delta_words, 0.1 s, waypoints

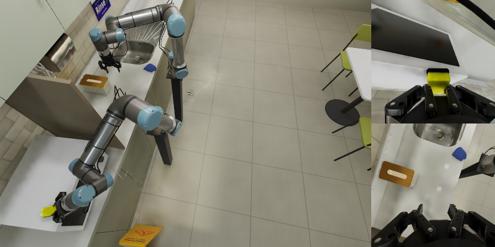R -534 984 986, 1 100 0, 99 -1 12, 79. L -651 988 55, -77 62 -16, 21 0 -98, 34. Camera 1293, 0 87 49, 100 0 0

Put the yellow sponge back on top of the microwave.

R right 0 tipaway 0 close 1 L down 5 tipaway 0 close 34
